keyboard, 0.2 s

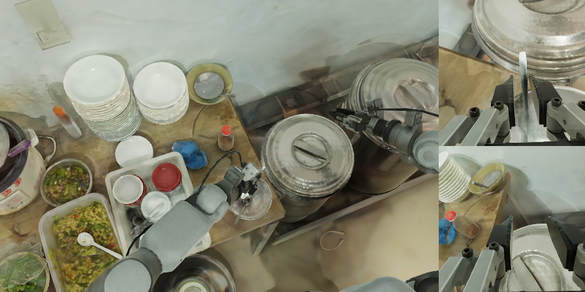R 350 1052 568, -62 50 60, 78 37 50, 36. L 120 1192 422, 48 71 51, 72 0 -69, 15. Camera 1280, 0 92 40, 100 0 0

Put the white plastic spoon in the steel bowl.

L> a1 w1 z4
